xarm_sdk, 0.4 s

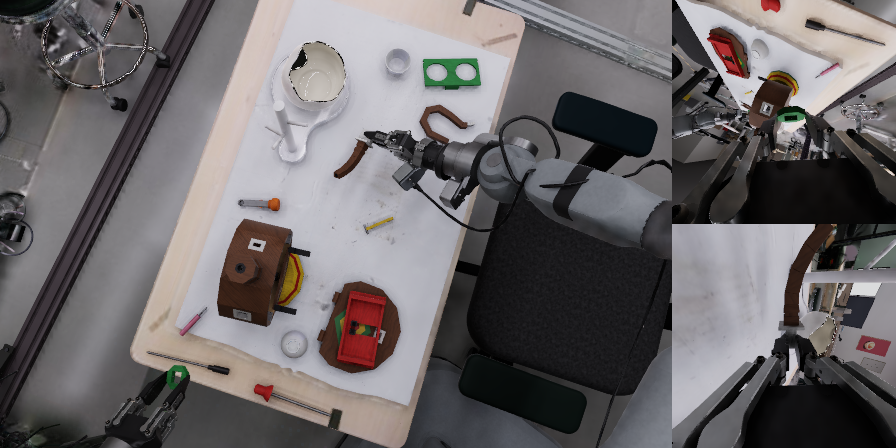R 535 -524 69, 85 12 -52, 50 14 85, 12. L 511 35 214, 13 -72 -68, 76 52 -40, 37. Camera 399 -233 1037, 8 -11 -99, -78 -62 1
right.set_servo_cartesian([535.1, -523.6, 69.1, 121.1, 3.3, 100.3])
right.set_gripper_position(101)
left.set_servo_cartesian([510.9, 34.7, 213.6, -149.4, 38.1, 144.3])
left.set_gripper_position(315)

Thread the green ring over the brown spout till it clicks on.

right.set_servo_cartesian([534.5, -520.5, 69.1, 120.7, 3.4, 100.7])
right.set_gripper_position(0)
left.set_servo_cartesian([509.2, 35.8, 211.0, -149.7, 38.0, 144.0])
left.set_gripper_position(0)
